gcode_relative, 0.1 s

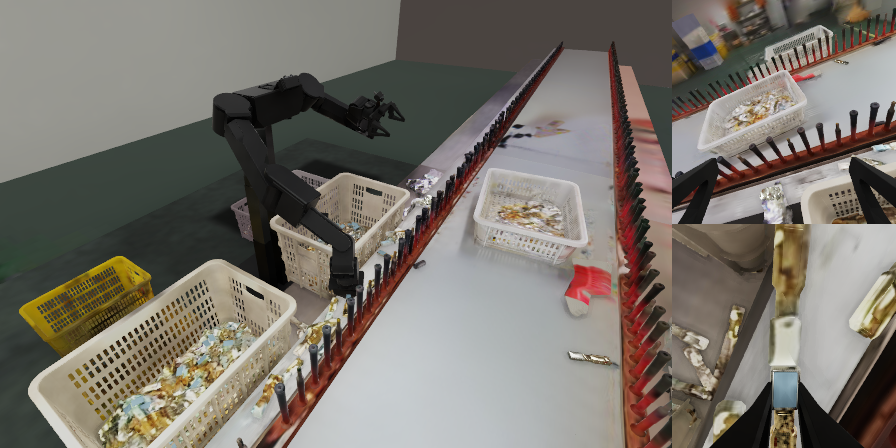R 672 -318 190, -3 25 -97, 89 44 9, 19. L 535 216 555, 96 -2 -29, -12 -94 -33, 100. Base. Camera 1060 -971 980, -46 69 -56, 83 56 0

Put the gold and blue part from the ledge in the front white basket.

T1 G91 G1 X0.9 Y0.7 Z3.5 A0.0 B0.0 C0.0 S0.0
T2 G91 G1 X0.0 Y0.0 Z0.0 A0.0 B0.0 C0.0 S99.2
